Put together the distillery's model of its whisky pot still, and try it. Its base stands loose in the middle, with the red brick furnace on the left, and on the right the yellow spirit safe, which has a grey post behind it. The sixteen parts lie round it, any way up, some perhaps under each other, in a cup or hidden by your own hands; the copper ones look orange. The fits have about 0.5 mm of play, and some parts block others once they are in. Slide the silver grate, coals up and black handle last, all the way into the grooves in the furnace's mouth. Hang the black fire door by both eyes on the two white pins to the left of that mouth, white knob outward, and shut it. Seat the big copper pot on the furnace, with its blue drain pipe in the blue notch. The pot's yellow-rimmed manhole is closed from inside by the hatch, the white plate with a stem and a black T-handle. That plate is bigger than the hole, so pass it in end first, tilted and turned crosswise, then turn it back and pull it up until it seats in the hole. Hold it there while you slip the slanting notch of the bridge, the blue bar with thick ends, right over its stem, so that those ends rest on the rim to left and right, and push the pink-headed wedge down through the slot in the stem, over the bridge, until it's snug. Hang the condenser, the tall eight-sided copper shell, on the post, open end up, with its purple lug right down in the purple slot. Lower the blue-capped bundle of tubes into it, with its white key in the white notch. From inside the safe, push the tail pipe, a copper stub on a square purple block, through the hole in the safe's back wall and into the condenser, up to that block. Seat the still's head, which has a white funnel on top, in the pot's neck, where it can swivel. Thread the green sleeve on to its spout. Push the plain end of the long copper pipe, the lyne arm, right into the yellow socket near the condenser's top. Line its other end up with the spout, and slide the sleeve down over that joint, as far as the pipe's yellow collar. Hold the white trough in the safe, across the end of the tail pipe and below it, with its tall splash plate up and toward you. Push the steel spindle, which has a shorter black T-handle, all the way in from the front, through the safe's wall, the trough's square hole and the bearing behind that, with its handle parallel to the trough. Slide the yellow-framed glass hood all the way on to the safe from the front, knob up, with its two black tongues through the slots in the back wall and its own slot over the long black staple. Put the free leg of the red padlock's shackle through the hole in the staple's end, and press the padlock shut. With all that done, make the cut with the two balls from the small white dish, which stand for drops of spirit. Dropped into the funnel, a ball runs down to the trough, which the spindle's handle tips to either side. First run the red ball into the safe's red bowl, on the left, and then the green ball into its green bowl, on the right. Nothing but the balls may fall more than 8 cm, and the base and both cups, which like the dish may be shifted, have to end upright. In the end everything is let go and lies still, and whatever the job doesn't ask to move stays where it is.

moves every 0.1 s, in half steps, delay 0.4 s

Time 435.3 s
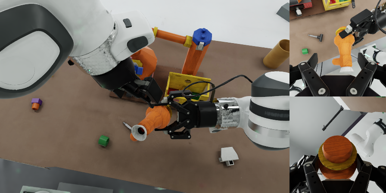C563 R506626297400503496505570428073e609559207 L499606299532595497586470458087e388560223

L515534503497490494500
L513530504497492494500
L511526502497492494500
L511526504497492494500
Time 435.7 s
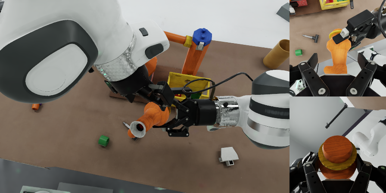C563 R505623298400499497502571429073e609559207 L505611299532595496587469461087e391559225

L511526504499494494500
L511526504499494496500
L511520504499494496500
L509514504499494496500
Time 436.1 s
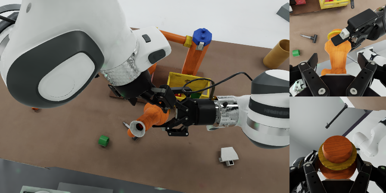C563 R504623298400499497502571430073e609559208 L506615299533594495587468463087e392559226

L507510505499494496500
L505508507499494496500
L503508508499494496500
L503508506499496496500
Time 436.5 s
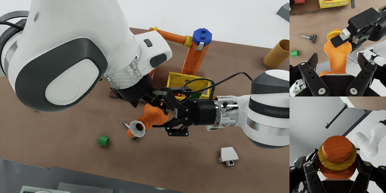C563 R504623298400499497502571430073e609559208 L507617298533594495587468463087e392559226

L501506504
L498504502
hold
hold
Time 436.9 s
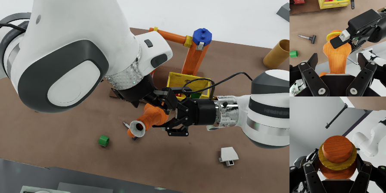C563 R504623298400499497502571430073e609559208 L508618299534594496588467465087e392559226

L496498501
L496498501
L496498501
hold
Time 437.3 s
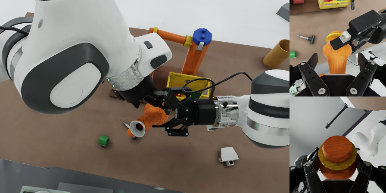C563 R504623298400499497502571430073e609559208 L508618299535594496588466466087e392559226

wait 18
L502506500
L506512499
L510524498
L516532499
L516528501
L521528502
L523526502
L525526502
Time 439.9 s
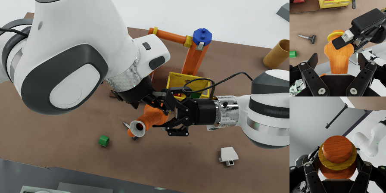C563 R505623299400499497501571430073e609559208 L508620299534594495588466466087e392559226

L525526504
L527526503
L527524505
L529526505
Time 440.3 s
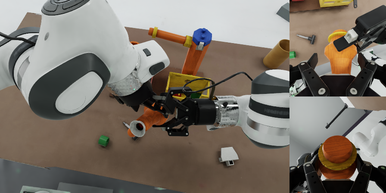C563 R505623299400499497501571430073e609559208 L508624298534594495588466466087e392559226

L528522507
L526516508
L524512508
L524510508
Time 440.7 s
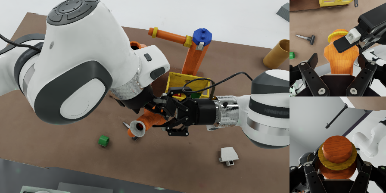C563 R505623299400499497501571430073e609559208 L508626298535594496588466466087e392559226

L524510508
L524510508
L521508506
L517504505
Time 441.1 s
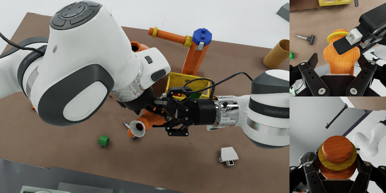C563 R504623299400499497501571430073e609559208 L509627298535594496588466466087e392559226

L511498504
L507494503
L502494502
L498496500
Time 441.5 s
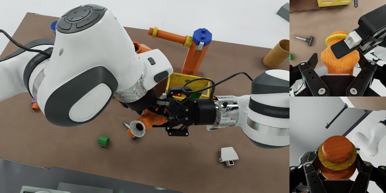C563 R504623299400499497501571430073e609559207 L511629298535594496587466465087e393559227

L496498499
L496500499
L496500499
L496500499
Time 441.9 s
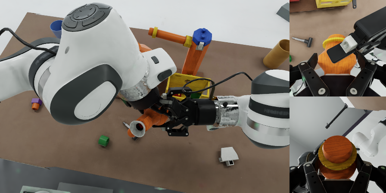C563 R504623298400499497502571429073e609559207 L512629299535594496587466465087e395559228

L496500499
L496500499
L496500499
L496500499
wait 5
